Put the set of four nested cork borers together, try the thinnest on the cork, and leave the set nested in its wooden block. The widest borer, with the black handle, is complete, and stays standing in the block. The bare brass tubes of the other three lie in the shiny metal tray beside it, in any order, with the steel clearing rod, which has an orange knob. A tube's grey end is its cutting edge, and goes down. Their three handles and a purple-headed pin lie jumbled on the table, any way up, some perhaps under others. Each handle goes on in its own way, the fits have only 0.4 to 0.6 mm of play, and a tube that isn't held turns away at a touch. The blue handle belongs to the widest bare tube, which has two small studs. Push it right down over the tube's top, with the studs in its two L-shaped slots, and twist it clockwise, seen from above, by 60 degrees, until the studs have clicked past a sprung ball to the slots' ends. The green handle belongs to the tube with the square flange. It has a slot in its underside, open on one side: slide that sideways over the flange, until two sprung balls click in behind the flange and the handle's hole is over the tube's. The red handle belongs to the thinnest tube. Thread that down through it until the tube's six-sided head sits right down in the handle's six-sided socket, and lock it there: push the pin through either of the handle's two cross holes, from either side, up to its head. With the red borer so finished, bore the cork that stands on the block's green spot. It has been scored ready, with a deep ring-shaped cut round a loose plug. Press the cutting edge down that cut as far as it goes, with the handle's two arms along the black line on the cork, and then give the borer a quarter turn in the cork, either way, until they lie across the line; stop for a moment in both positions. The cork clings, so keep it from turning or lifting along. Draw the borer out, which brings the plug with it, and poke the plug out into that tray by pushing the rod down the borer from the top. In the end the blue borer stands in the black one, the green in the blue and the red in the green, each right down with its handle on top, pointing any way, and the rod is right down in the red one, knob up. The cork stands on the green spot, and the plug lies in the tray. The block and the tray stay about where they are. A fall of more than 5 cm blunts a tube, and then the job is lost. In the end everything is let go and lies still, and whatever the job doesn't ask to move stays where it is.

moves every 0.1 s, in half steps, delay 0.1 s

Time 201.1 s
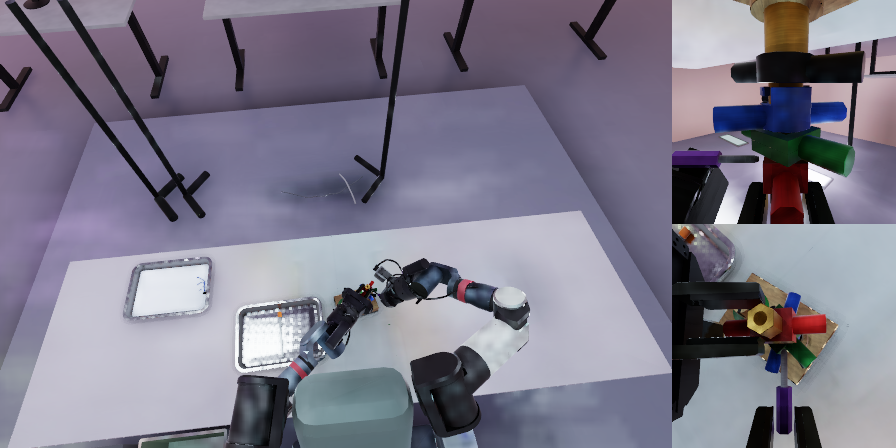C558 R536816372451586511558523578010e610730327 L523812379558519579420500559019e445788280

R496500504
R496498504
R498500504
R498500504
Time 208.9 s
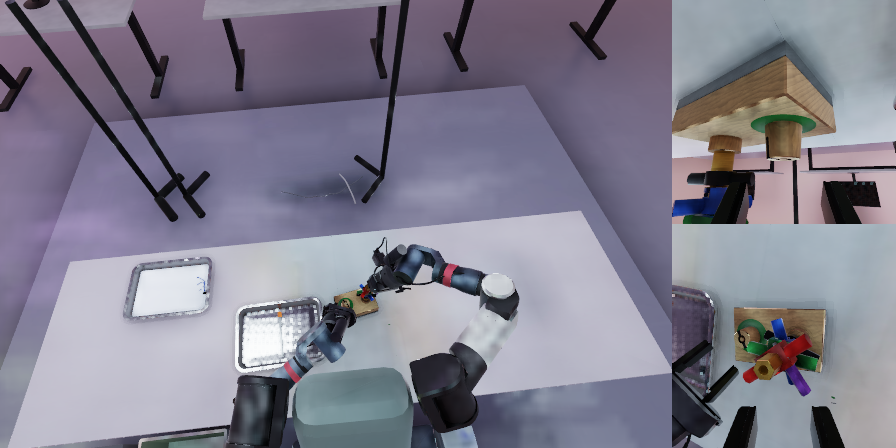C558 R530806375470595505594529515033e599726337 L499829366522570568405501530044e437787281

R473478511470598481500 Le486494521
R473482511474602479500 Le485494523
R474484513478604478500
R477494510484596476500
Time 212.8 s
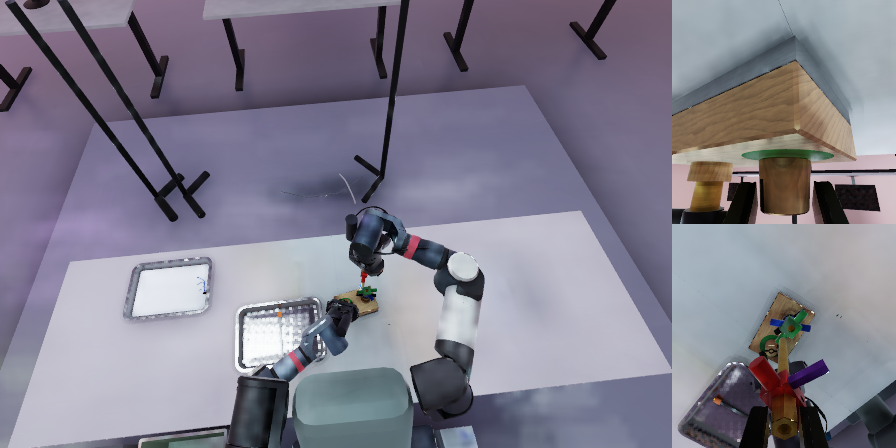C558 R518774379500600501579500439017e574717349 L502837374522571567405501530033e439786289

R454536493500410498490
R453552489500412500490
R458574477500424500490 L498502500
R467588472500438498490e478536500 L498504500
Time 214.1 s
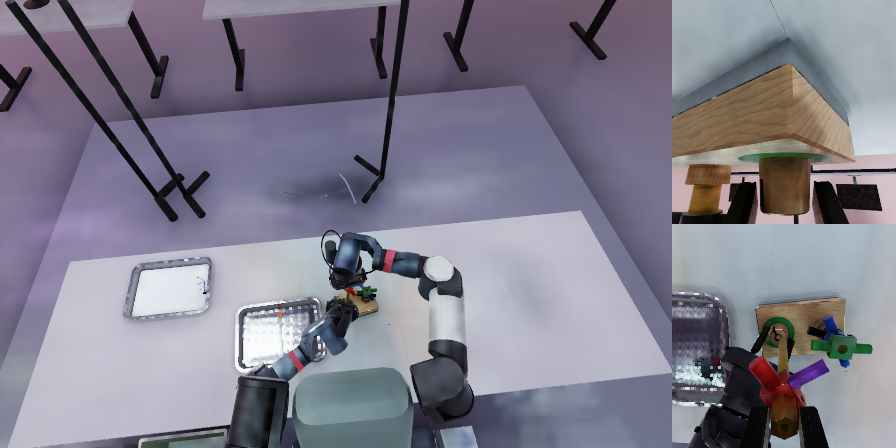C558 R503796373501600502598499521017e563727350 L502838374522571567405501530033e439786289

R492506499
R500508502
R500508500
R500506500
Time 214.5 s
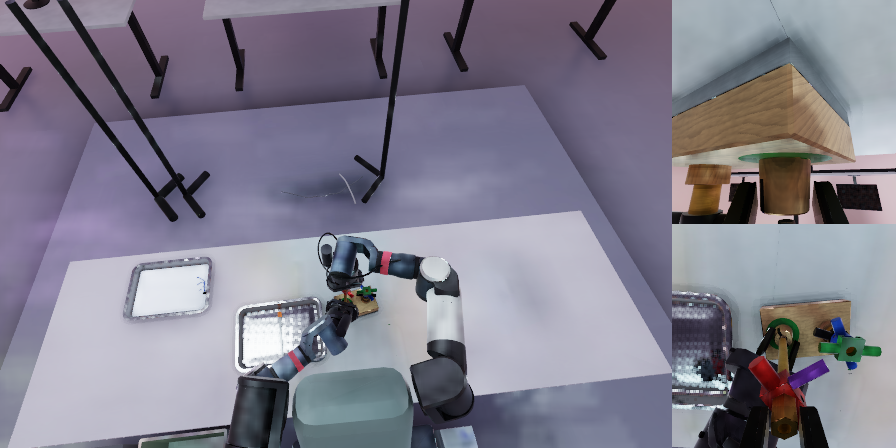C558 R502797373501600503598498522017e562727350 L502838374522571567405501530033e439786289

hold
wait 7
R500502500
R500504500
R500504500
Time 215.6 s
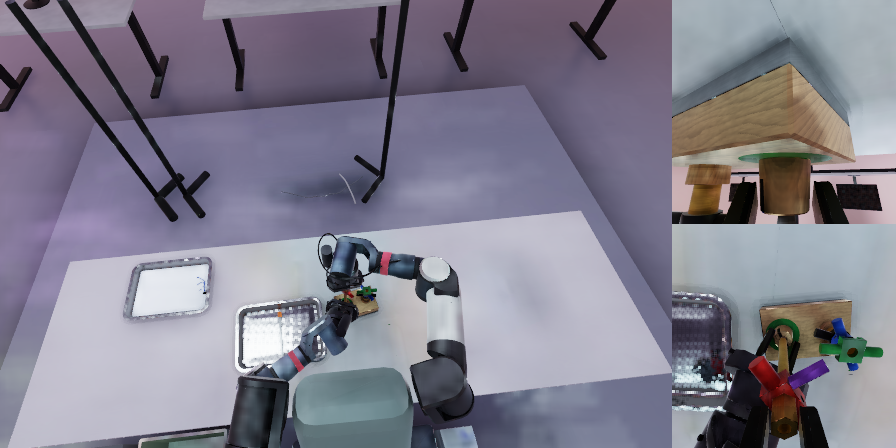C558 R502798373501600503598498522017e561728350 L502838374522571567405501530033e439786289

R500504500
R500504500
R500504500
hold
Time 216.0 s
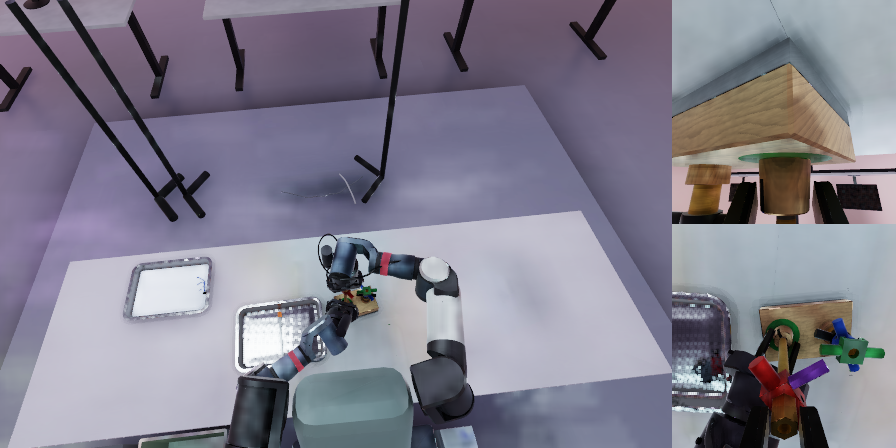C558 R502799373501600503598498522017e561728350 L502838374522571567405501530033e439786289

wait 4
R500504500
R500508500
R500512500
R500512500
R500514500
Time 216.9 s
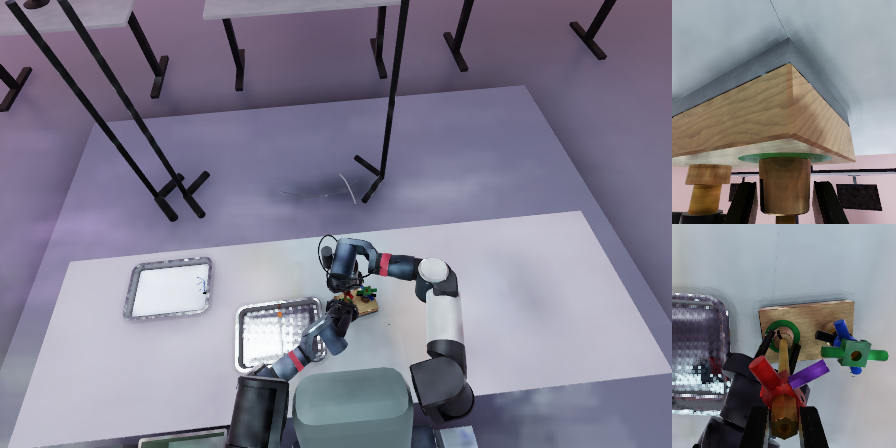C558 R502800373501600503598499521017e561729350 L502838374522571567405501530033e439786289

R500518500
R502518500
R502516500
R502512500
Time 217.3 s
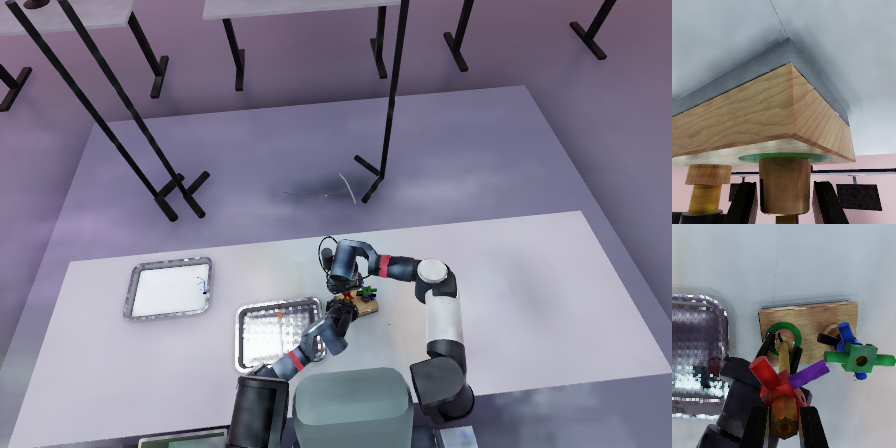C558 R501803373501600503598499521017e561730349 L502838374522571567405501530033e439786289

R502510498
R502508498
R502506498
R500500500
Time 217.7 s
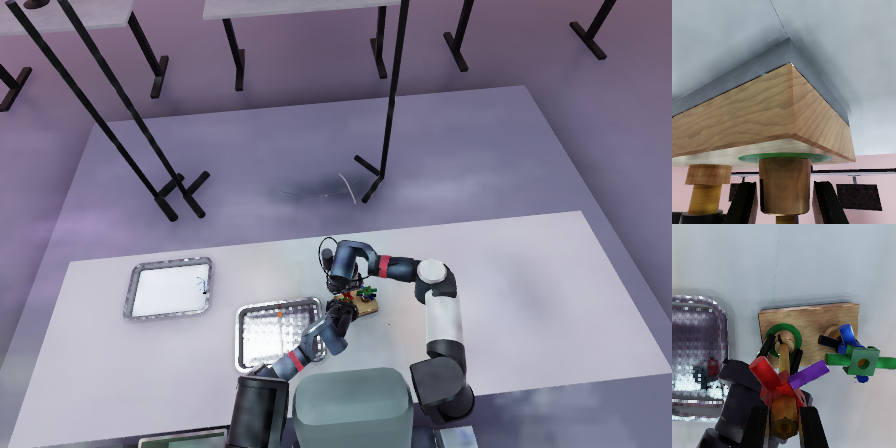C558 R501804373501600503598499522017e561731349 L502838374522571567405501530033e439786289

hold
hold
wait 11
R500500498500522500490
R500500498500544500490
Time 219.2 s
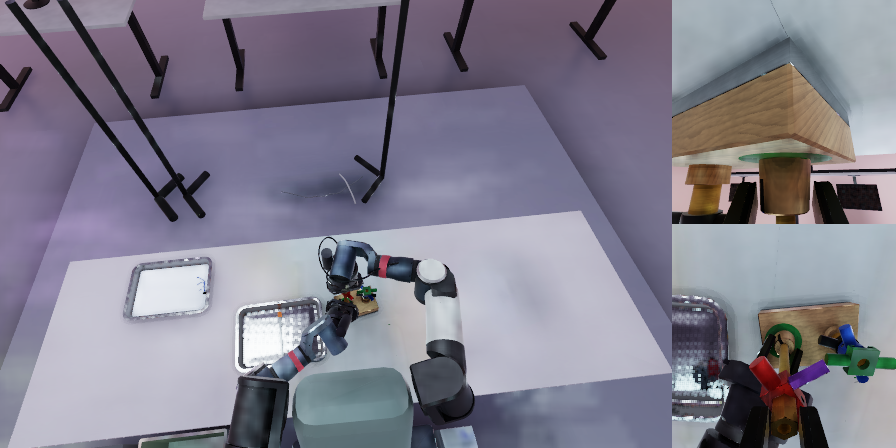C558 R501804373501600503599499515017e560731349 L502838374522571567405501530033e439786289

R500500500500564500490
R500500500500578502490
R500500498500582502490
R500500498500584502490e498524496
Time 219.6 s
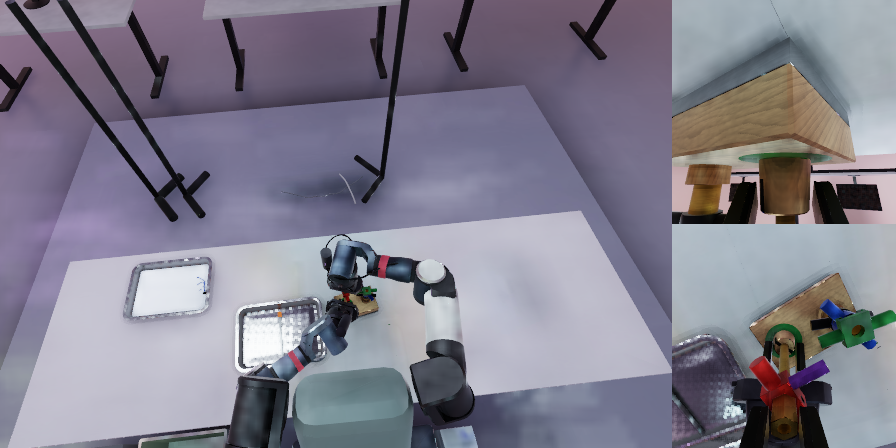C558 R502804373502600503592499461017e560732349 L502838374522571567405501530033e439786289

R498500498498584502490e497526494
R498502498498584502490
R498500498500582502490
R496500498500580502490
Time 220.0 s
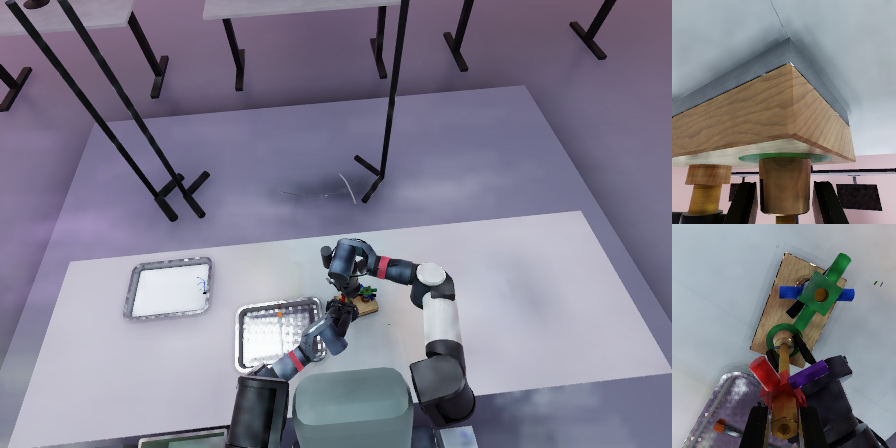C558 R502804373503600501551500414017e560736348 L502838374522571567405501530033e439786289

R496500498500558502490
R496500498500540502490
R496500500500520502490
R496500500
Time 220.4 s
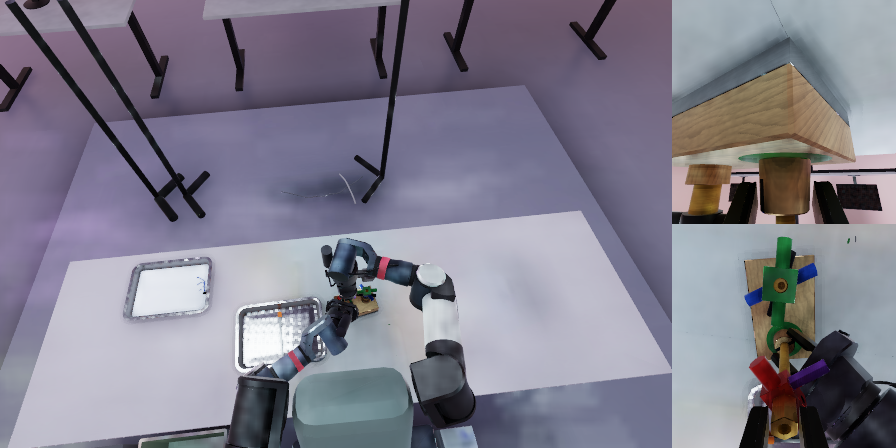C558 R502804373502600500521500402017e560737348 L502838374522571567405501530033e439786289

hold
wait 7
R500500500500500500514
R500498498500500500510
R500498498500500500508
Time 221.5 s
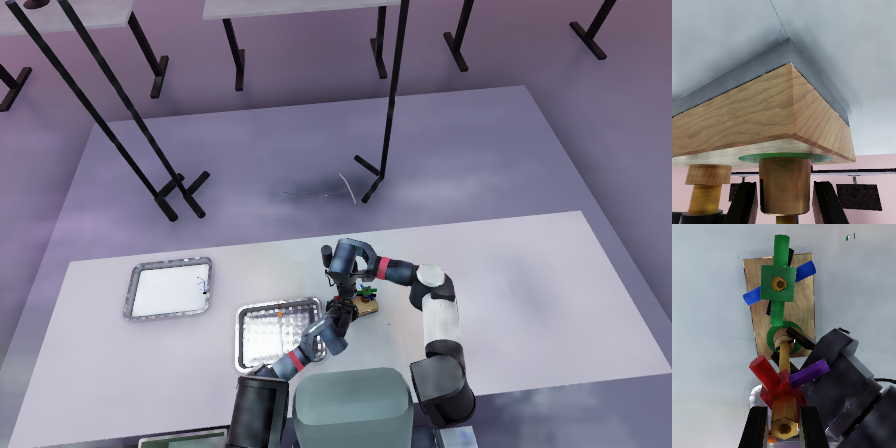C558 R502804373502600500521500402027e559737348 L502838374522571567405501530033e439786289

hold
hold
hold
R502498500496500516500
R502498500493500531500
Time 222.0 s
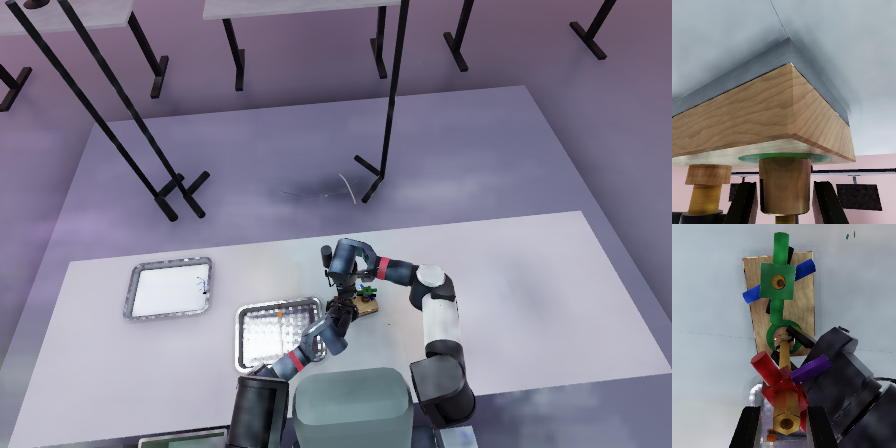C558 R501804373500600500522500402027e562737348 L502838374522571567405501530033e439786289

R506500501489500549500
R502500498485500563500
R506502501485502563500
R506504499485504561500
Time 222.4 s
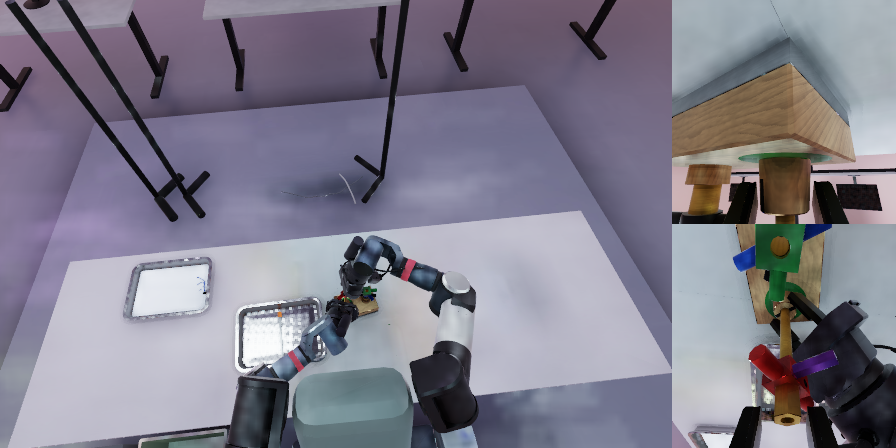C558 R501803373458590491523501403027e579744342 L502838374522571567405501530033e439786289

R502504498486502559500
R506508501486504555500
R504506500488504541500
R502506500491502529500
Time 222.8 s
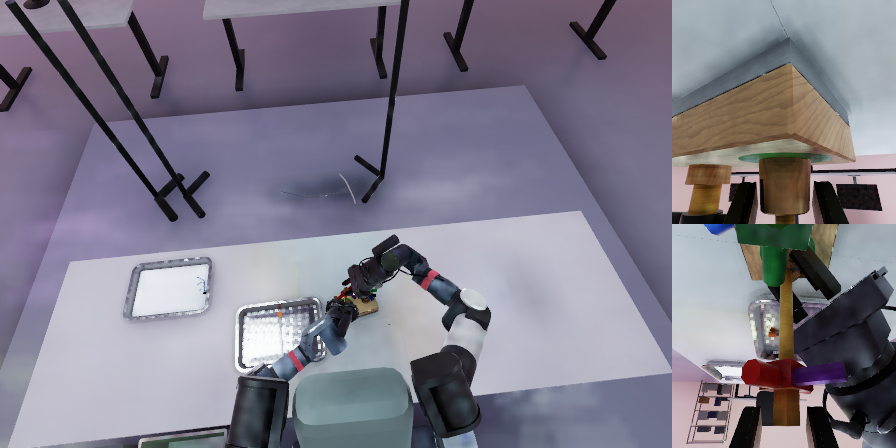C558 R501804372428567484522501402027e588753334 L502838374522571567405501530033e439786289

R498502500496500516473e494526485
R500504498498502504473e495514491
R498500500500500502483
R498500500500500500483
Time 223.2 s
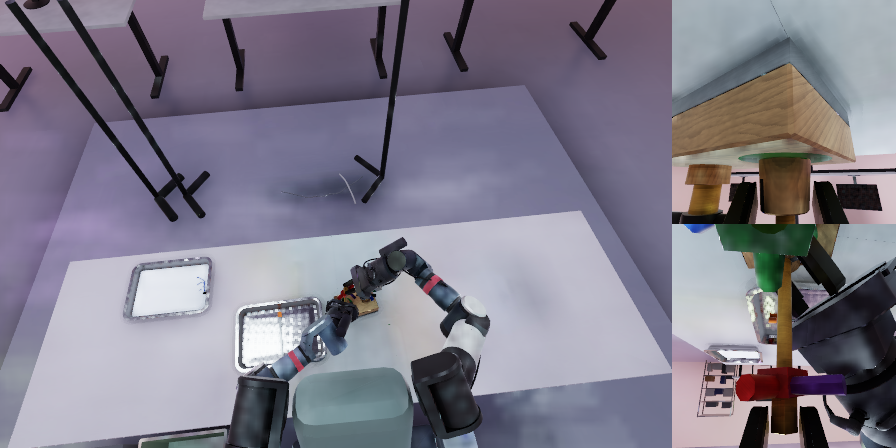C558 R501804372423562483522501402017e587757331 L502838374522571567405501530033e439786289

R498500500500500500483
hold
hold
hold
